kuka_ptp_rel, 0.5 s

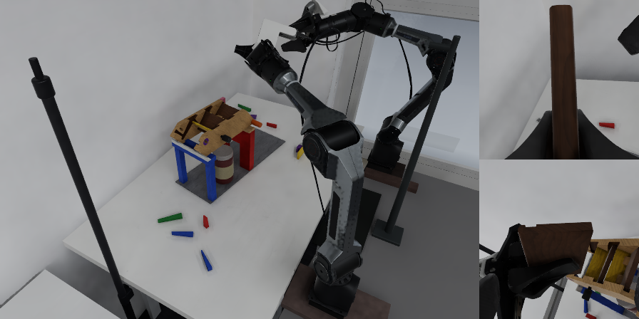R joints 0 70 -75 67 49 -16, 331 -134 431, 69 70 -20, 34 -55 -76, 88. L joints -30 100 -109 -48 47 63, 382 -57 397, 43 -83 -35, -90 -36 -25, 10. Camera -27 787 775, 38 -68 -63, -87 -49 0

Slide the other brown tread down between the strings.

L: PTP_REL {A1 -0.17, A2 -0.22, A3 -0.04, A4 0.82, A5 0.00, A6 -0.45}
L: GRIP(0.0)
